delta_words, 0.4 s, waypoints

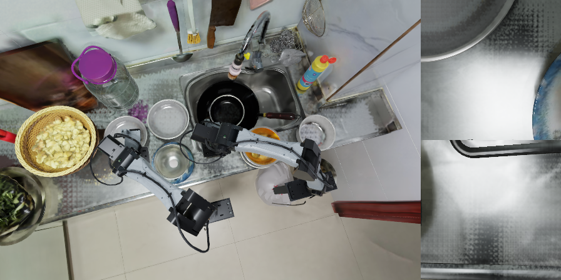R 8 945 180, -18 98 -2, 97 18 17, 26. L -277 929 165, -14 95 28, 98 10 14, 15. Camera 1085, 0 97 23, 100 0 0

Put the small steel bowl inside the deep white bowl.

R left 61 up 12 near 15 tipnear 2 cw 4 tipleft 8 open 1 L right 2 up 16 near 25 tipnear 5 cw 7 tipleft 8 close 1
